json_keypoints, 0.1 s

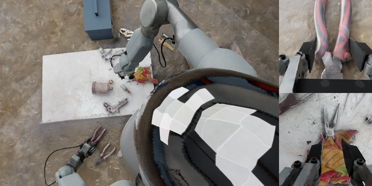R 376 -162 69, 0 0 -100, 83 -56 0, 28. L 273 345 9, 12 -66 -74, -98 -18 0, 49. Camera 126 29 1219, 11 -12 -99, -75 -66 0
{"right": {"points": [376.4, -161.4, 189.2, 356.3, -148.4, 69.2, 395.7, -175.0, 69.1]}, "left": {"points": [259.0, 424.3, 98.5, 239.2, 339.3, 9.2, 307.4, 351.7, 9.1]}}

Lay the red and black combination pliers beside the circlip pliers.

{"right": {"points": [376.1, -160.5, 189.4, 356.3, -147.5, 69.5, 395.0, -173.6, 69.3]}, "left": {"points": [258.0, 425.8, 99.0, 259.0, 344.9, 9.3, 285.8, 349.9, 9.2]}}
